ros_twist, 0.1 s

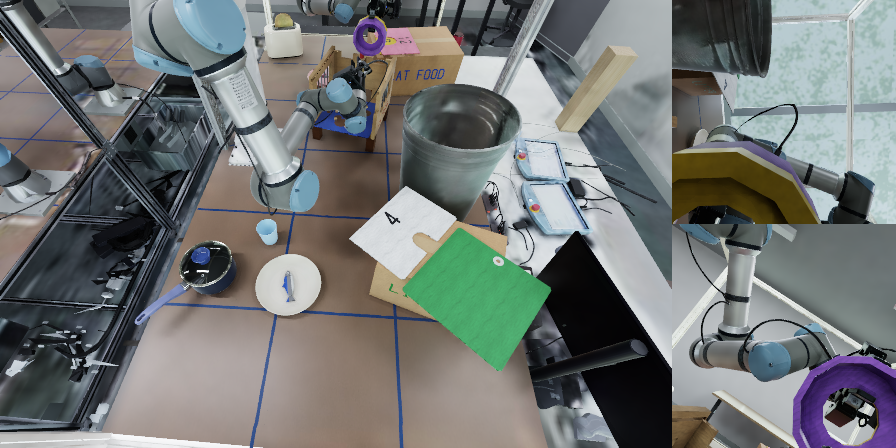R 428 74 388, -2 98 21, 83 -11 55, 24. L 480 177 485, -18 -98 -5, -4 -4 100, 35. Camera 413 -1126 991, -3 57 -82, 100 5 0

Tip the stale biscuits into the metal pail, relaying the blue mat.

right_twist: {linear: {x: -0.056, y: -0.144, z: -0.241}, angular: {x: -0.19, y: -0.74, z: -0.24}}
right_gripper: {position: 0.022}
left_twist: {linear: {x: -0.108, y: -0.018, z: -0.050}, angular: {x: 0.69, y: -0.44, z: -0.57}}
left_gripper: {position: 0.000}
